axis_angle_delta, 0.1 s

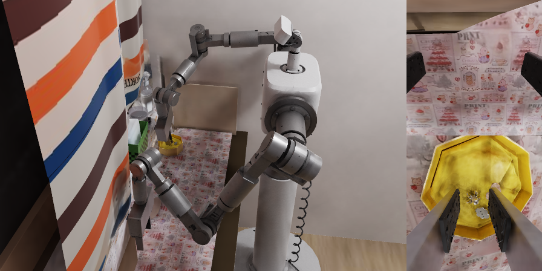R 528 -235 65, -5 -26 -96, 0 -96 26, 27. L 483 413 96, 2 -1 -100, -1 -100 1, 94. Camera 114 1491 1303, 12 -82 -56, -99 -14 0

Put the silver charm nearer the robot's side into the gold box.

right position: -0.5 1.2 3.7; rotation: 0.68 0.73 -0.03 0.2; gripper: 3.0
